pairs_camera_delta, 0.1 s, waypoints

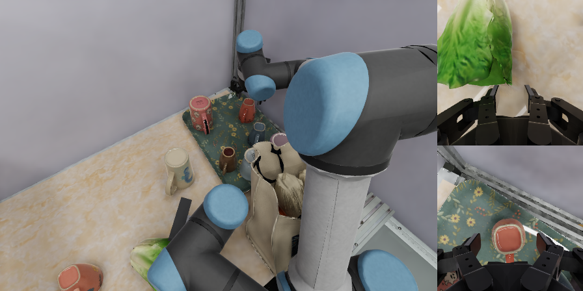R 120 -183 931, 12 38 92, 89 36 -27, 75. L -56 258 632, -24 55 80, 19 -78 59, 34. Camera 757, 0 -59 -81

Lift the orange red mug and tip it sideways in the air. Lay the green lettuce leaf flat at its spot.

R: position x=-1 y=+15 z=+19 rotation rx=-0.2 ry=-0.1 rz=-0.1 | L: position x=-6 y=+10 z=+16 rotation rx=-0.1 ry=+0.1 rz=-0.6
